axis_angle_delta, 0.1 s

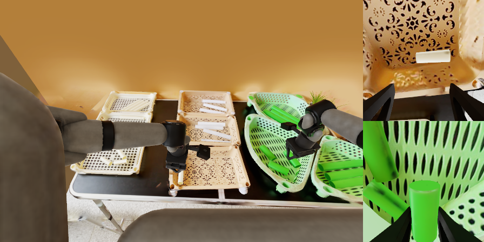R 468 -390 55, -2 2 -100, 23 -97 -3, 29. L 420 71 84, 1 -1 -100, -99 13 -1, 64. Base. Camera 64 60 677, 70 0 -72, 0 -100 0

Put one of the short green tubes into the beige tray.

right position: 0.2 0.7 2.7; rotation: -0.12 -0.25 0.96 2.9; gripper: 2.3
left position: 0.6 2.5 0.8; rotation: -0.01 0.11 -0.99 4.7; gripper: 5.6
base: 0.0 0.0 0.0
